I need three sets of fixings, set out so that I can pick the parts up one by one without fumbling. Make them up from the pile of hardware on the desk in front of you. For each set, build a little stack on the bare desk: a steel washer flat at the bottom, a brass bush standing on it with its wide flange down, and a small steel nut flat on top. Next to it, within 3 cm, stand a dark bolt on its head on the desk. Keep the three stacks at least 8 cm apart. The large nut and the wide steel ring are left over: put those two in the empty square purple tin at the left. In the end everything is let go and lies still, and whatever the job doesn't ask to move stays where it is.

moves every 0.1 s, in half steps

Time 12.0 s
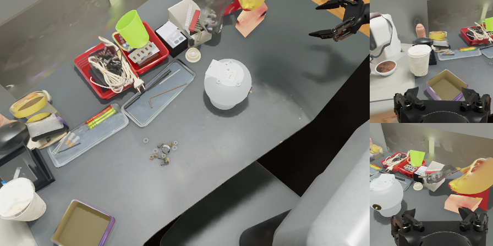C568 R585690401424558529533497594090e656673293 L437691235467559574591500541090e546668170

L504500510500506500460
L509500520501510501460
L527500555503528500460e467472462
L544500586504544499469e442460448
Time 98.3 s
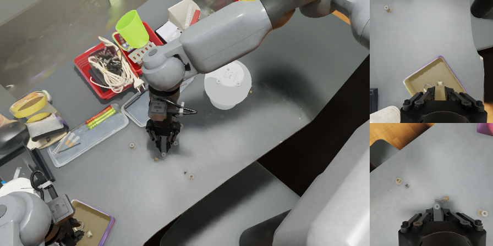C568 R484740323497594466400500509018e566633378 L435719267509599506554500416021e457617184

hold
hold
hold
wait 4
R500504494
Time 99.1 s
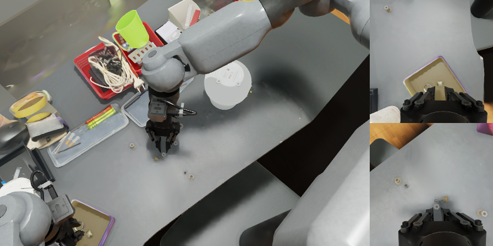C568 R484740323497594467400500509018e565632378 L435719267509599506554500416021e457617184

R500508492
R501510490
R501512493
R500510497
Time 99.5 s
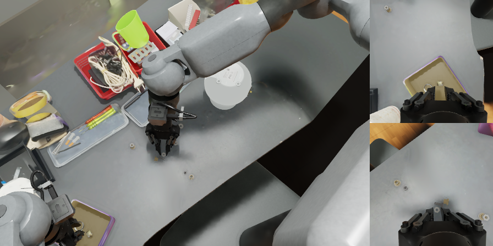C568 R483742322497594467400500509018e565633377 L435719267509599506554500416021e457617184

R501508499
R500504500
hold
hold
hold
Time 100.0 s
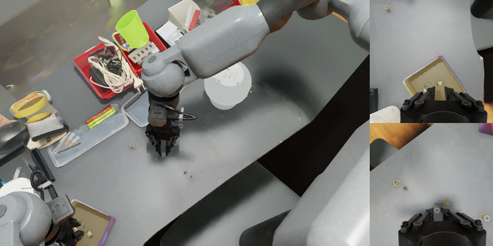C568 R483743321497594467400500509018e565633377 L435719267509599506554500416021e457617184

R501502501500500500488
R501502501500500500488
R501502501500500500493
hold
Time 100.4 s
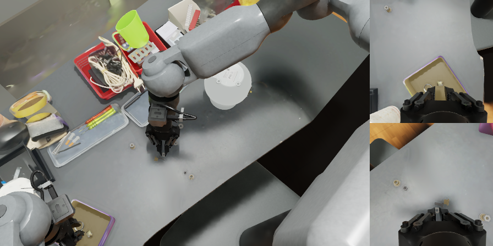C568 R484743321497594467400500509011e565633377 L435719267509599506554500416021e457617184

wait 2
R501494501
R501486501
R503468497496504501490
R503456494493510504490
R515464487486528511490
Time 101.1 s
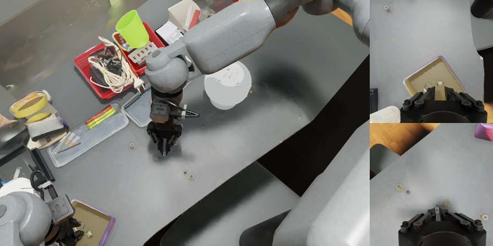C568 R484737320492593464401498515011e570633379 L435719267509599506554500416021e457617184

R528478477479544516490
R554496471476556510490
R558500470476562504490
R558500464483566497490e609538501
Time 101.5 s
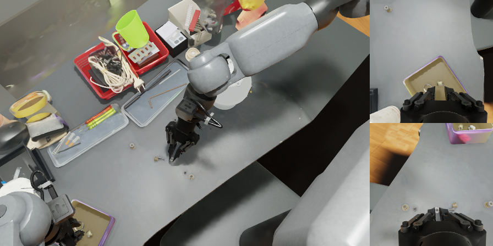C568 R490736315469586460417496555011e592640383 L435719267509599506554500416021e457617184

R558500464490568493490e586532492
R556496457499562487490
R556498457501562482490
R554502471514558477490e410448512
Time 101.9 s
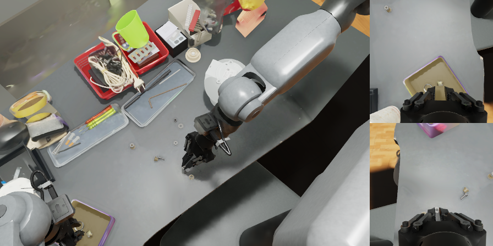C568 R498736310461587471445503583011e597639384 L435719267509599506554500416021e457617184

R556506469518556473490e408492488
R546510470515536479490e421504484
R532510470510520484490e436504485
R511504477503504494490
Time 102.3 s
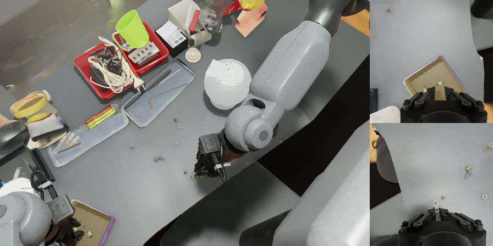C568 R506739307468594490470500595011e584638382 L435719267509599506554500416021e457617184

R496500490
R496500499e477478503
R496498499e479476504
R496496501
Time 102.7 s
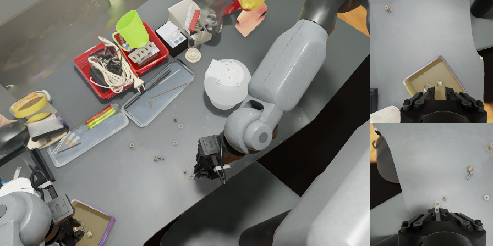C568 R506739306468594490470500595011e580635383 L435719267509599506554500416021e457617184

R496496499
hold
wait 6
R499500499
R494500497
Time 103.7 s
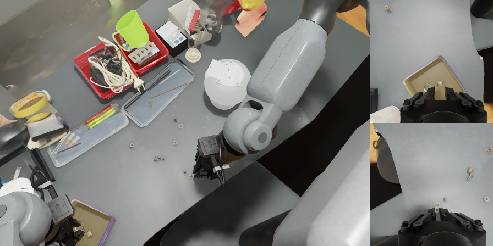C568 R505738305468594490470500595011e579634382 L435719267509599506554500416021e457617184

R489502497e462468499
R486502497e453458499
R487502504
R493506501
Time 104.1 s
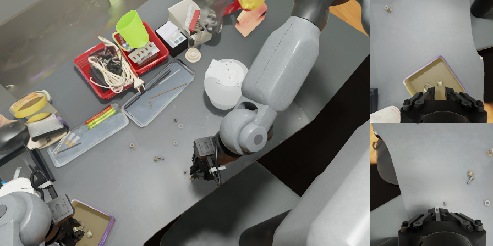C568 R503739305468594490470500595011e573629382 L435719267509599506554500416021e457617184

R499506501e469468497
R500506500e463460497
R497500506
R500500503
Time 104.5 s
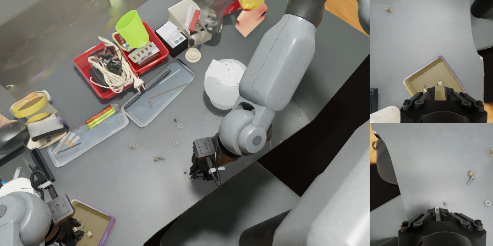C568 R503740305468594490470500595011e569625382 L435719267509599506554500416021e457617184

hold
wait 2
R500500500500500500514 L504500504501494499491
R500500500500500500512 L509500508504490499491
R500496500500500500509e480476497 L524500527513474501493
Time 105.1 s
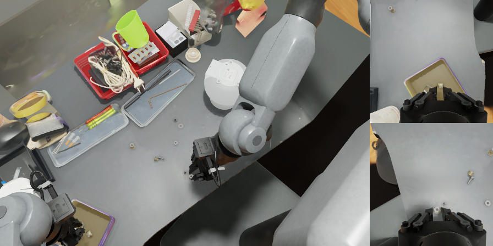C568 R503740305468594490470500595021e568624382 L436719269508599509560503420014e458617183

R500494500e476466496 L538500541520458500500
R499480501 L554500548524452498500
R499470499 L555500549525448500500
R506446503500498503500 L560500551525448500500
